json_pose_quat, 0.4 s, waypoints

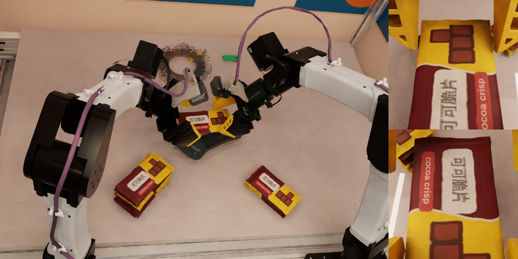R 328 -24 147, -7 68 -73, 100 7 -3, 66. L 323 45 148, 4 -80 -60, -100 -8 4, 92. Camera -239 205 887, 58 -18 -80, -10 -98 14
{"right": {"position": [0.328, -0.024, 0.147], "rotation": [0.279, -0.638, -0.676, -0.240], "gripper": 0.066}, "left": {"position": [0.323, 0.045, 0.148], "rotation": [0.316, 0.665, -0.598, 0.316], "gripper": 0.092}}

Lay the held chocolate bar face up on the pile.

{"right": {"position": [0.243, -0.086, 0.128], "rotation": [0.245, -0.716, -0.592, -0.278], "gripper": 0.025}, "left": {"position": [0.233, 0.140, 0.149], "rotation": [0.232, 0.778, -0.453, 0.368], "gripper": 0.093}}
